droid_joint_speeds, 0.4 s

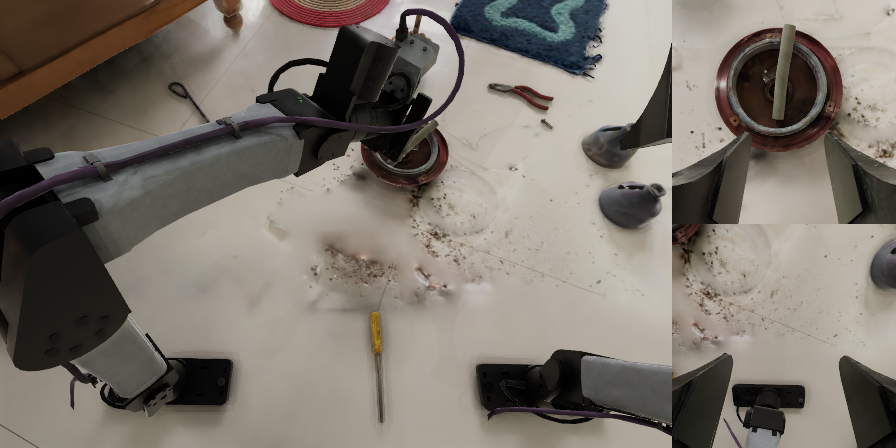R joints -11 86 110 -87 -6 -10, 276 -353 306, 47 1 -88, 1 -100 -1, 87. L joints -43 110 88 -8 1 0, 405 -66 170, 62 -59 -52, -68 -73 2, 60. Camera 42 23 580, 40 2 -91, 2 -100 -1

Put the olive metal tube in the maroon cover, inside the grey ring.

[0.00, 0.00, 0.00, 0.00, 0.00, 0.00, 0.00, 0.00, 0.00, 0.00, 0.00, 0.00, 0.00, 0.31]
